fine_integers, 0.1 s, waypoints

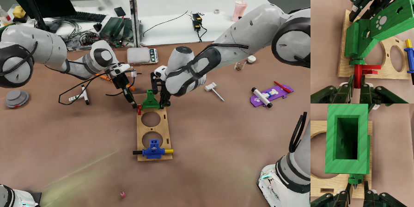R 435 -95 27, -3 25 -97, 100 1 -2, 24. L 439 48 37, -59 -41 -70, -76 -2 65, 15. Camera -202 3 857, 62 -6 -79, -10 -99 0
43485,-9482,2650,-20693,-20820,-2364,2376,43916,4766,3743,18066,-15205,-2613,1506

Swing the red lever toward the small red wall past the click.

43228,-8479,2763,-20471,-21080,-2689,2381,43709,3267,3679,18325,-15629,-2033,0
